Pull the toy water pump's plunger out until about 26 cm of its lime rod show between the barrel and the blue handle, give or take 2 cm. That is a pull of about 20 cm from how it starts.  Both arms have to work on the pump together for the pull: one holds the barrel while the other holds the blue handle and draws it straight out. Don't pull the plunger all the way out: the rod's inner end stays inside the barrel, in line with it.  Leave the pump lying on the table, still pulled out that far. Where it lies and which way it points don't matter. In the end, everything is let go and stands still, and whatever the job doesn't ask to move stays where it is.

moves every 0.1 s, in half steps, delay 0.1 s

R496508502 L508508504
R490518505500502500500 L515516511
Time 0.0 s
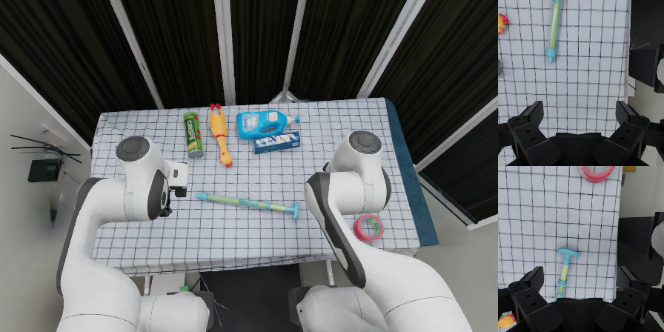C565 R568720325500600497505497400085e574633210 L445718324500600501502501400085e449633206

R471548514500506500486 L544546530500506500489
R457572522502510500486 L566568546500508500489
R451588525502510500477 L577586554498508500483
R455590524502510500485 L573586552498508500491
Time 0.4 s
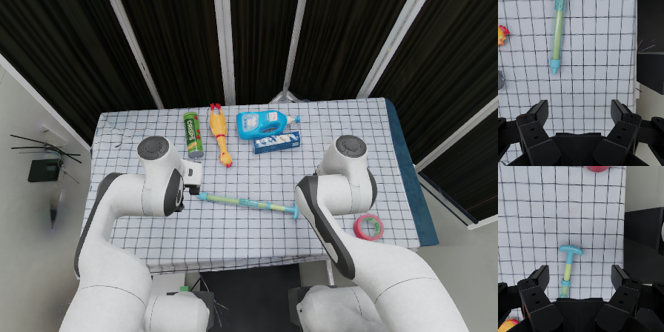C565 R562731328500600498500498400072e573631216 L454728330499600501497501400073e448630215

R457588524502512500481 L571586552500510498488
R457592524502512500488 L571590550500510498495
R461594520502512500500 L565598548500508500500
R465594518502512500500 L562600545500508500500
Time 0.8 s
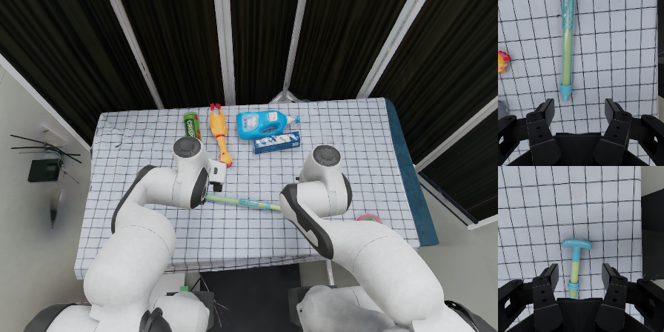C565 R554749332500600499492499400052e571627232 L469747339500600500490500400060e450626237

R473592515502510500500 L550602537500508500500
R479592511502510500500 L539602528498508500500
R492564508502506500500 L517572519
R498538506 L507542510
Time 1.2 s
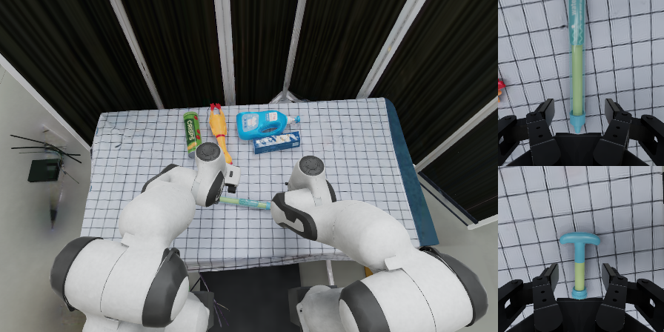C565 R549768334500600500484500401052e568626250 L478767346500600499484499401060e453628260

R500508504 L500508502
hold
hold
hold
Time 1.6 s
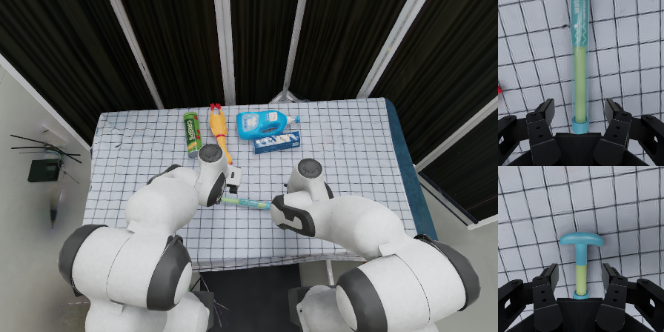C565 R549770335500600500484500401052e568626255 L479770347500600499484499401060e454629265

hold
hold
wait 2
R498522500 L498524502
R496544500500502500500 L496546504500502500500
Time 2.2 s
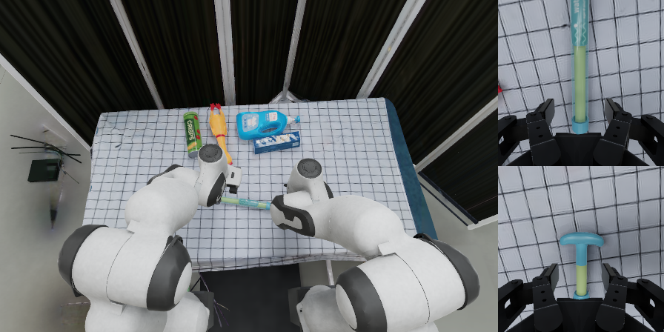C565 R549771335500600500484500401052e567627257 L478771346500600499484499401060e454630266

R496574502 L496576504
R498582502 L498586504
R500570504 L500572506
R502556504 L502558506
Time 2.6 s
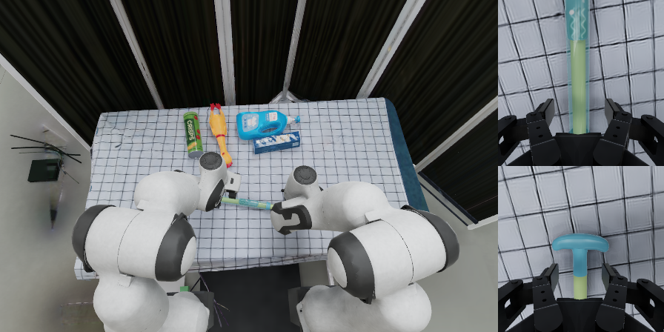C565 R548785334500600500483500401052e567630271 L477785346500600499483499401060e454634276

R502530504500500500460 L504532506502500500460
R500518502500500500460 L502520502500500500460
R500504502500500500460 L502508502500500500460
R502500500500500498460 L500504502500500500460
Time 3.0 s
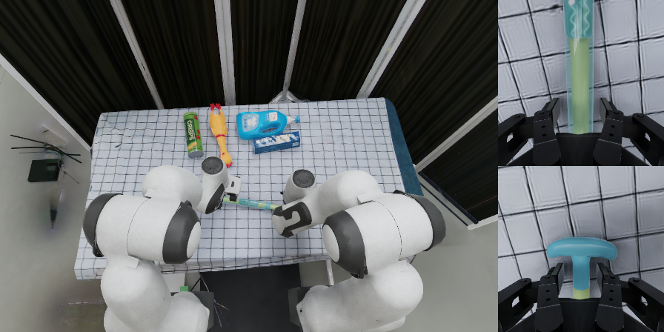C565 R548792335500600500483500401035e567634280 L478791347500600500483500401043e455638283

R500500500500500498469 L502502502500500500461
R500500500500500500478 L502504502500500500470
R502500500500500500481 L500504500500500500471
R502500500500500500481 L500504500500500500471
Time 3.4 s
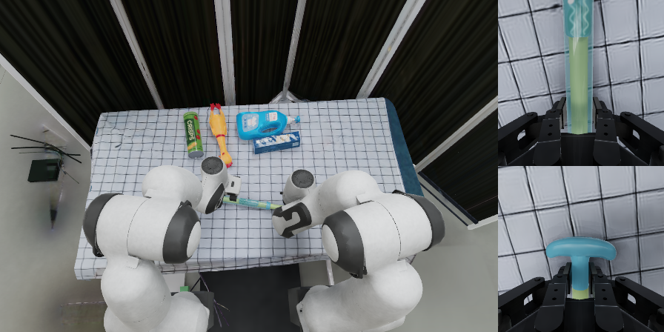C565 R548792335500600500483500401019e566634280 L478791347500600500483500401029e455638283

R502500500500500500481 L500504500500500500471
hold
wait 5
R504490498 L500494500
R510480499 L500482500
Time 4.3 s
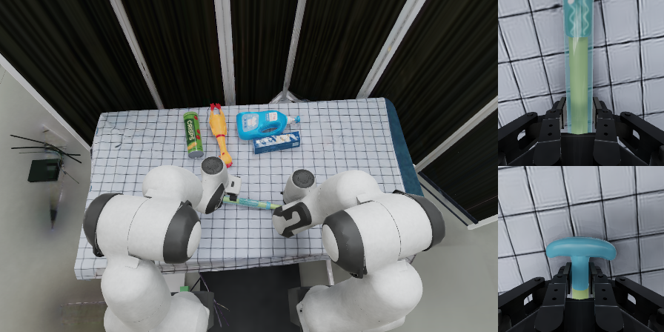C565 R548792335500600500483500401019e567634279 L478791347500600500483500401029e455638283

R534474496 L498478502
R554476493 L496474502
R583490489 L494486502
R593498487 L494494504
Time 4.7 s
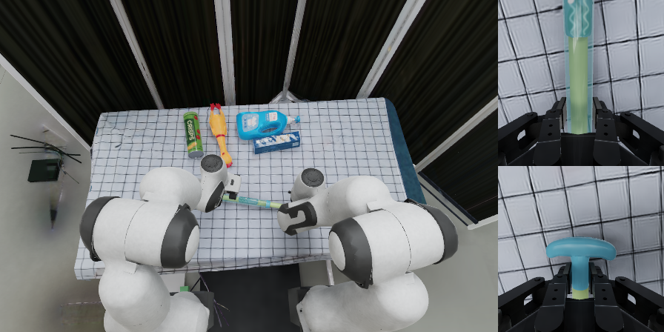C565 R557788334500600500483500401019e569631275 L477788348500600500483500401029e455637281

R599500487 L494496506
R599498487 L494496508
R599496487 L494496506
R599496487 L496498506
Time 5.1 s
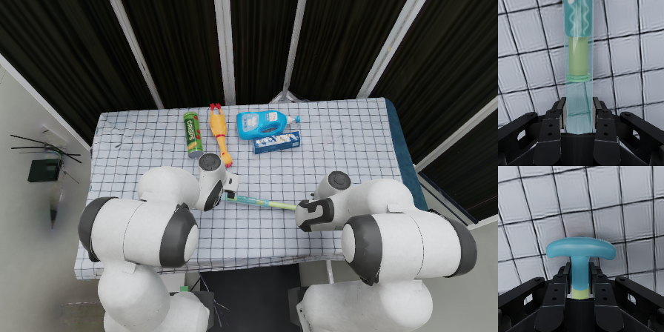C565 R577788332500600500483500401019e575631273 L475788349500600500483500401029e454637281

R585498489 L498498504
R571498490 L500498504
R538498494 L500496502
R520498497 L500496502
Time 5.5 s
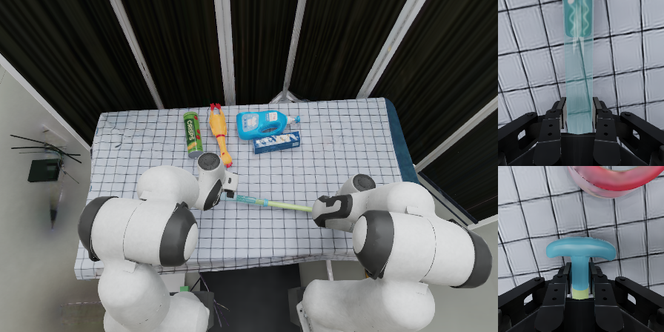C565 R594788329500600500483500401019e579630271 L475788349500600500483500401029e454637281

L500496500
L500496500
L500496500
L500496500
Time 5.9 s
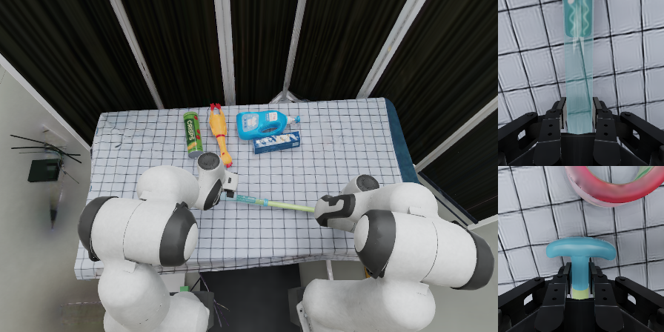C565 R595788329500600500483500401019e580630271 L475788349500600500483500401029e454637281

hold
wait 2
R498508500 L500508500
R498518500 L500516500
R500524500 L500522500
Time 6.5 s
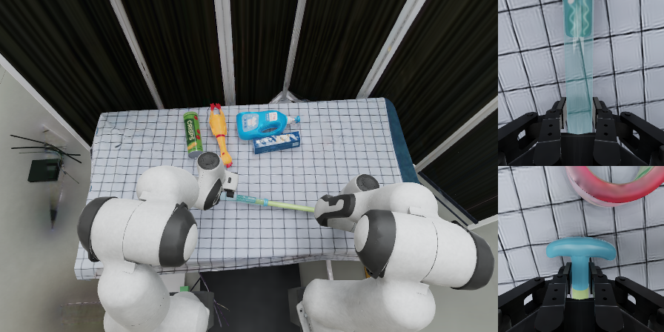C565 R595788329500600500483500401019e580631272 L475788349500600500483500401029e454637281

R500522502 L500522502
R502512504500500500533 L502512504500500500531
R502506502500500498533 L502506504500500502531
R502496502500500498533 L500498502500500502531
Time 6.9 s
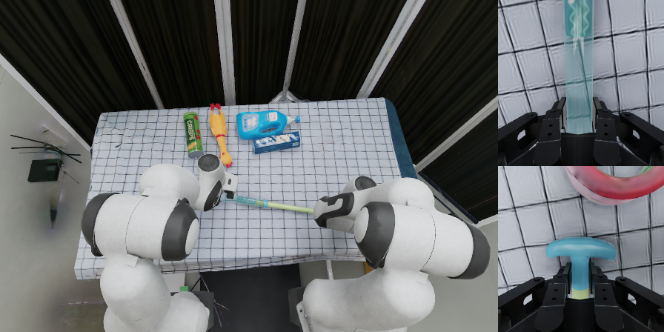C565 R595791329500600500483500401024e581632275 L475791349500600500483500401033e454638283

R500490500500500500524 L500492500500500500523
R500458500500500500516 L498458500500500500515
R500428498500500500507 L498428500500500500506
R498406498 L498406498
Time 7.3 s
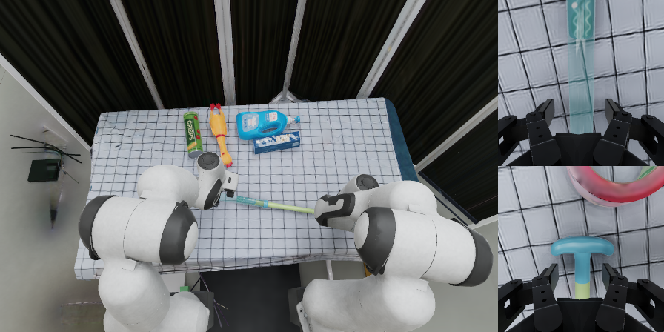C565 R596786329500600500483500401052e580630270 L475786350500600500483500401060e454636280

R496406496 L500408496
R498436496 L500438496
R498458498 L500460498
R498488498 L500488498
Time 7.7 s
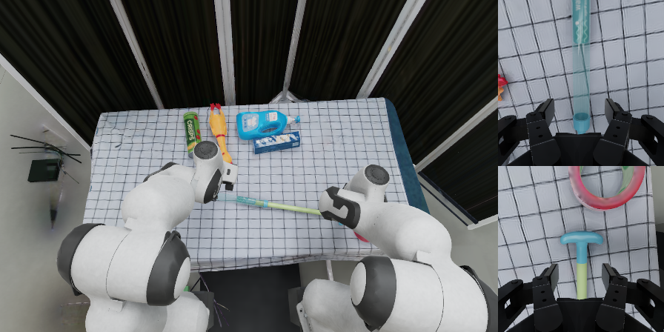C565 R596769329500600500484500401052e573626250 L475769350500600500483500401060e453630266

hold
hold
hold
hold
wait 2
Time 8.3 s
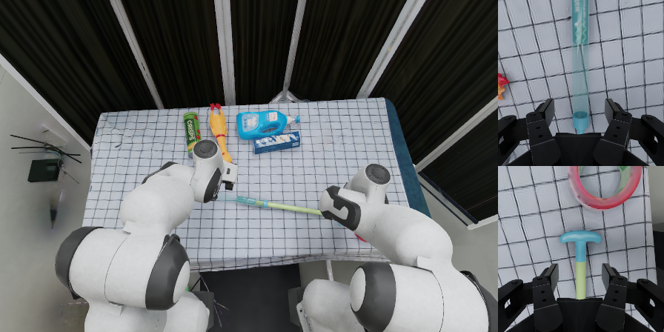C565 R595768329500600500484500401052e573626248 L475768349500600500483500401060e453629264

hold
hold
hold
hold
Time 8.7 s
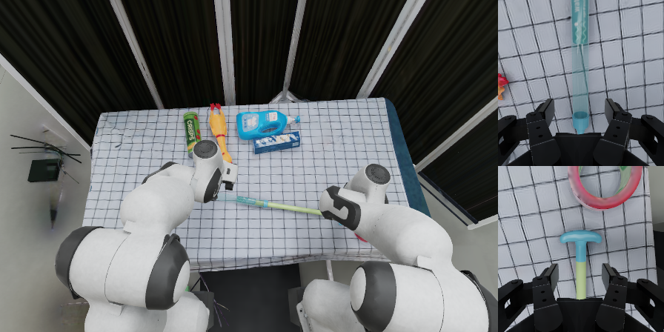C565 R595769329500600500484500401052e573626248 L475769349500600500483500401060e453629264

hold
hold
hold
hold
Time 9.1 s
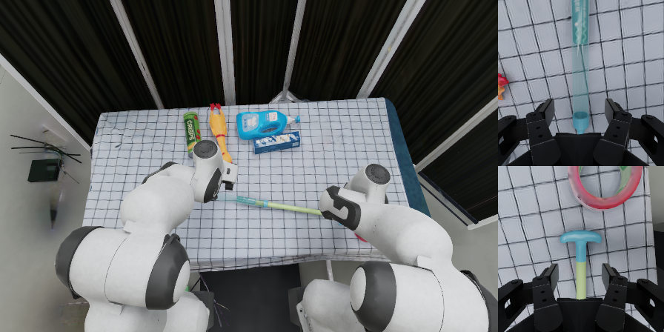C565 R595769329500600500484500401052e573626248 L475769349500600500483500401060e453629264

done
